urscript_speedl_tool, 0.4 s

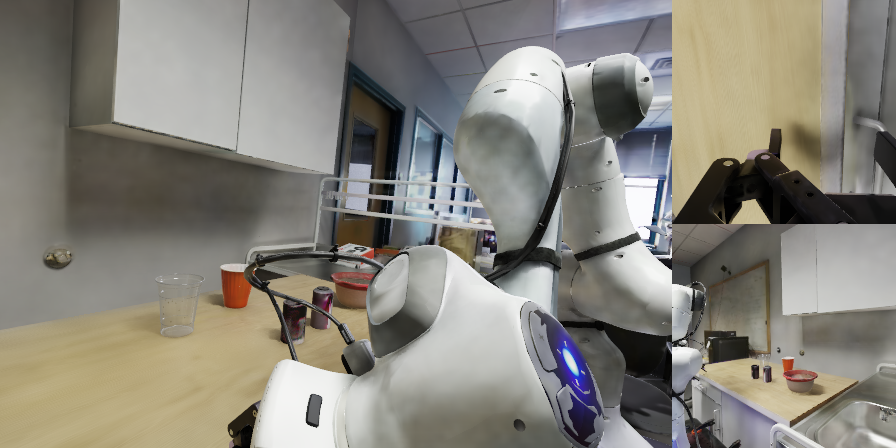R -69 312 316, -58 70 43, 54 72 -45, 71. Camera 464, 1 6 100, 100 -9 0

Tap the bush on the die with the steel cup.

speedl(in_tool([0.194, -0.201, 0.016, -0.53, 0.04, 0.10]), a=5)
rq_move(17)
